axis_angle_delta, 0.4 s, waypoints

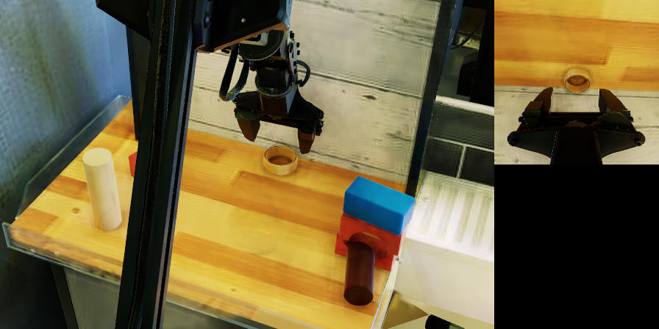R 447 103 55, 35 5 -93, -11 99 1, 56. Camera -144 -138 534, 70 33 -64, 43 -90 0

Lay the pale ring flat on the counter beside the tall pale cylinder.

position: 0.8 0.0 -3.1; rotation: -0.10 -0.39 -0.92 4.7
